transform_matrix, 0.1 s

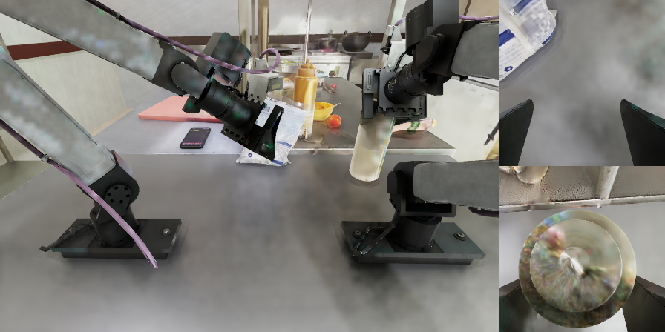R 230 -271 148, 85 -5 -53, -6 -100 0, 70. L 188 3 96, 48 -62 -62, -79 -62 0, 86. Camera -318 4 339, 86 4 -50, 3 -100 -2
right matrix: 0.531 -0.062 0.845 0.230 -0.037 -0.998 -0.050 -0.271 0.847 -0.004 -0.532 0.148; gripper: 0.070
left matrix: 0.383 -0.788 0.482 0.188 -0.491 -0.616 -0.617 0.003 0.783 -0.001 -0.622 0.096; gripper: 0.086

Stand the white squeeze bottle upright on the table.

right matrix: 0.511 -0.053 0.858 0.229 -0.025 -0.999 -0.047 -0.272 0.859 0.002 -0.512 0.138; gripper: 0.029
left matrix: 0.382 -0.789 0.481 0.189 -0.491 -0.615 -0.617 0.003 0.783 0.000 -0.622 0.096; gripper: 0.087
